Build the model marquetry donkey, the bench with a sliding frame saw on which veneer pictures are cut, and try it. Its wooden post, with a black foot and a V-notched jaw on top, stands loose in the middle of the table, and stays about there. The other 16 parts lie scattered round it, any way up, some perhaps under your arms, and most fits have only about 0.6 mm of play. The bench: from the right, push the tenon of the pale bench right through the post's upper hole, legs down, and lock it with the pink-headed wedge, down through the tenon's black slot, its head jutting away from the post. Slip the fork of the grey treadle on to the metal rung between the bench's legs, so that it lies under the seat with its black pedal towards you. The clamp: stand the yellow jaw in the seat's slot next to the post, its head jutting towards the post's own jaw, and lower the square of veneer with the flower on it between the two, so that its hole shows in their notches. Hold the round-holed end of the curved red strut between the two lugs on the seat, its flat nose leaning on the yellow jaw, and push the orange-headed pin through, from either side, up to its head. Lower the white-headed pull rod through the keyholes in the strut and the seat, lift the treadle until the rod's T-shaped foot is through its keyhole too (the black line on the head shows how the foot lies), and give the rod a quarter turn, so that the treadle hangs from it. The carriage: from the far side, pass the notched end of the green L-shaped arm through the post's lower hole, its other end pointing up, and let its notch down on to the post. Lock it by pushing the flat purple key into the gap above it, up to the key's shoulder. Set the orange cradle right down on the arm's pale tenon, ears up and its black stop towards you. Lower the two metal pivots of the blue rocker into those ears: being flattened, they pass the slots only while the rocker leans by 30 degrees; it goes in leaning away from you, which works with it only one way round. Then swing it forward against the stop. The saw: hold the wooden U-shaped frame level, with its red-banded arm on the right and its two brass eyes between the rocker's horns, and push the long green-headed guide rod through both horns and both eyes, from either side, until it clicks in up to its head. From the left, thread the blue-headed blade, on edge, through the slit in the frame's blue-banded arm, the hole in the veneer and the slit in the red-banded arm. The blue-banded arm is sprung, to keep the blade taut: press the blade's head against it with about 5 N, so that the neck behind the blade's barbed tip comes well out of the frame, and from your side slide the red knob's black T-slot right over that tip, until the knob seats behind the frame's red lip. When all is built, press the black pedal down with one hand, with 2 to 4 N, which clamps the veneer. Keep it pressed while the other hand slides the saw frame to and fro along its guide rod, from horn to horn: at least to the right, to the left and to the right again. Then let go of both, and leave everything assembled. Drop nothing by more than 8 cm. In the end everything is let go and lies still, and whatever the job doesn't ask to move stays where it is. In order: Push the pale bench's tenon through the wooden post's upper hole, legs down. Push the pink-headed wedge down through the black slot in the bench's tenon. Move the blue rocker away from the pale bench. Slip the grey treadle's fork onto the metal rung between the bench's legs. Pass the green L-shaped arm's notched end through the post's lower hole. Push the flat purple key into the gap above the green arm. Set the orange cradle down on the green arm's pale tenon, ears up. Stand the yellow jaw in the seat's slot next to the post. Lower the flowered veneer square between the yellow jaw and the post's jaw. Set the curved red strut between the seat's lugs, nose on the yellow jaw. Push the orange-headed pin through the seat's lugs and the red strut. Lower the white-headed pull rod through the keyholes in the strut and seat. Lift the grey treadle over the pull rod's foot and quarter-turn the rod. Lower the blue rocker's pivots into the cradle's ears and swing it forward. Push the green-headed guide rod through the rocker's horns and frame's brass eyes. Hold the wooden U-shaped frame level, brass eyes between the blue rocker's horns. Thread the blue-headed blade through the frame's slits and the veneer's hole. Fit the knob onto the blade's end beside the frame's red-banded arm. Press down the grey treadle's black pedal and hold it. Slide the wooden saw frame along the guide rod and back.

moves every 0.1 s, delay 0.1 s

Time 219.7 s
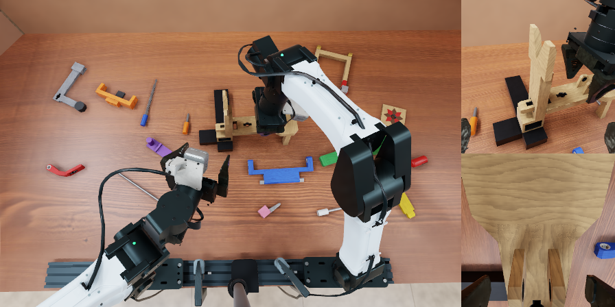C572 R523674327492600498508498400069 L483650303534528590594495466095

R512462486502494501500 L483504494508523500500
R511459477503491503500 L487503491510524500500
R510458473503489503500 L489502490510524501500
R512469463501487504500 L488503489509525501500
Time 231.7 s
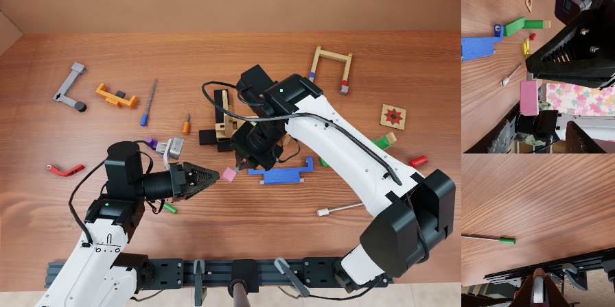C572 R506660295461589476577517439008 L495655286596522516523403497041

L511511505492496501500
L509512506492496502500
L507512507493496502500
L505511507495496502500
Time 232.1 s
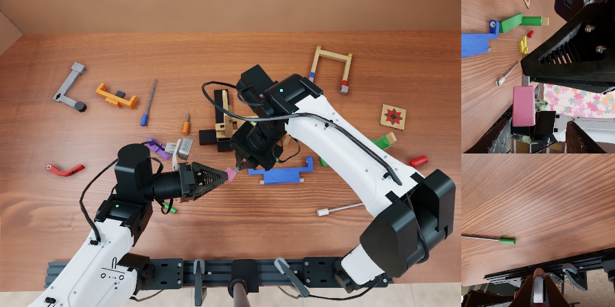C572 R506660295461589476577517439008 L499656286596522515522402501041

L505510507496496502500
L506509506496496502500
L505509506497496502500
L502509506497496502500
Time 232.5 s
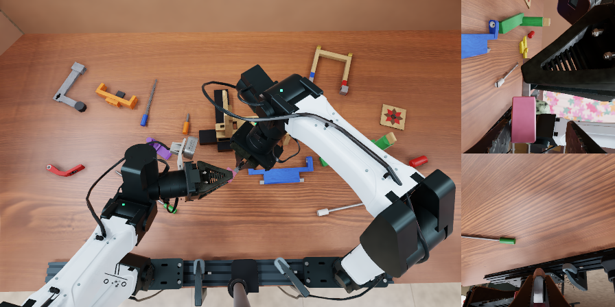C572 R506660295461589476577517439008 L501657286596522515522402501041

L500509506497496502500
L499507505497497502500
L499507504498497501500
L499506504498497501500
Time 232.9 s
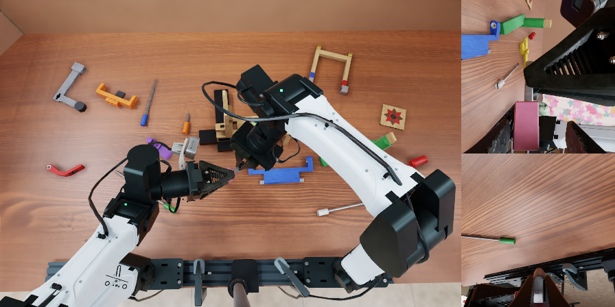C572 R506660295461589476577517439008 L502658287596522516522403502041

L499506504498497502500
L499505504498498502500
L499503503
L500501502
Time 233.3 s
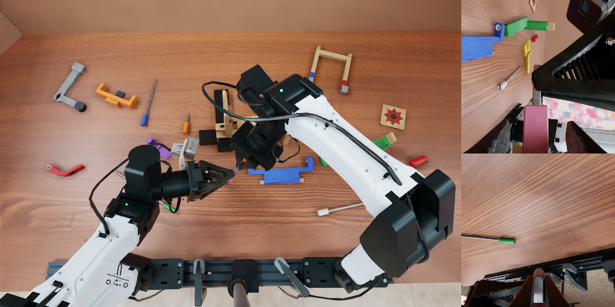C572 R506660295461589476577517439008 L501660287595524517524403506041

L500499501
L500498501
hold
L500498501
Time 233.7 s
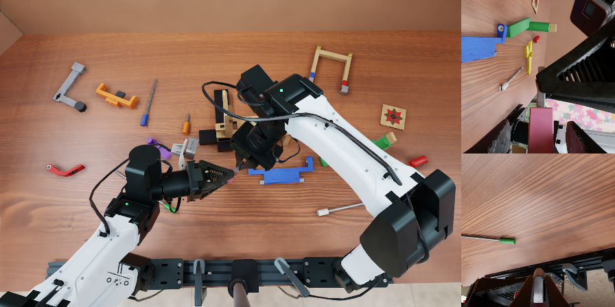C572 R506660295461589476577517439008 L501660287595525518524403506041

L500497501
L500497501
L500497501
L500497501
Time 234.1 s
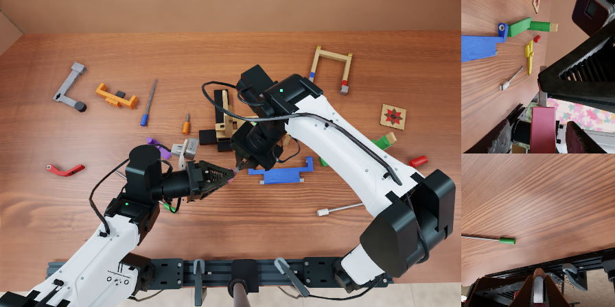C572 R506660295461589476577517439008 L501660287595525517524403506041

L500497501
L500497501501500499465
L500497501501500499465
L500497501501500499486
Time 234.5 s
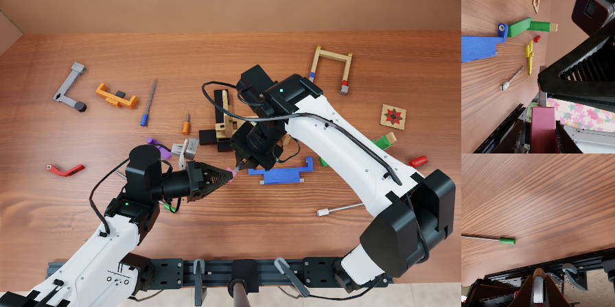C572 R506660295461589476577517439008 L501660287595524517524403505013

L500499501500500500493
L500499501500500500493
L500499501500500500493
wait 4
R500499500500500500514
R500499500500500500514
R500499500500500500510
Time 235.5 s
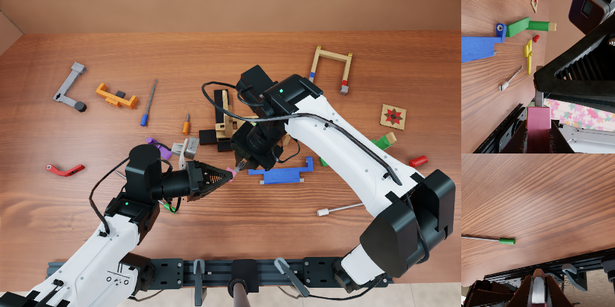C572 R506660295461589476577517439021 L501659288595524517524403504013

L500502498
L500503498
L500503498
L499503498
L499503499
R502493502 L500503498
R504486503 L500503498
R505475507502499501500 L494503503492497501490
